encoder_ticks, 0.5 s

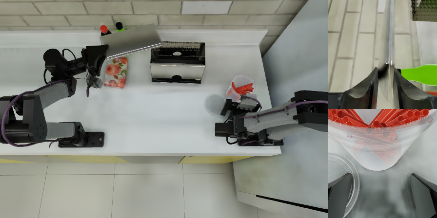R joints 84 82 18 -42 68 106, 156 -310 23, 91 -20 -36, -21 -98 2, 86. L joints 1 76 25 53 72 87, 321 255 229, 33 -94 1, -2 -2 -100, 19. Camera -158 25 878, 33 0 -94, -1 -100 -1
3002,2984,2248,1575,2827,3256,86,2058,2915,2334,2646,2864,3035,19

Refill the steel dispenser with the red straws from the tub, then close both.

3002,2975,2249,1583,2827,3246,87,2058,2915,2334,2647,2864,3035,0
